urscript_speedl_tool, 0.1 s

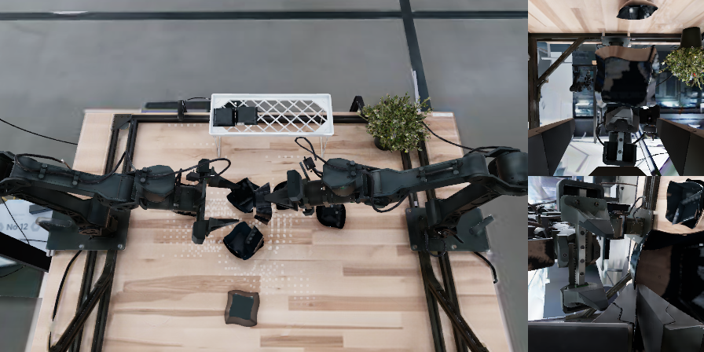R 14 814 310, -96 29 1, 29 95 9, 1. L -68 810 297, 97 25 1, -1 0 100, 79. Camera 1049, 0 91 41, 100 0 0

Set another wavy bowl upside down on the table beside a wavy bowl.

speedl(in_tool([-0.025, -0.047, -0.020, 0.28, -0.05, 0.62]), a=5) # right
rq_move(255) # right
speedl(in_tool([-0.011, -0.016, 0.000, 0.02, 0.01, 0.07]), a=5) # left
rq_move(0) # left
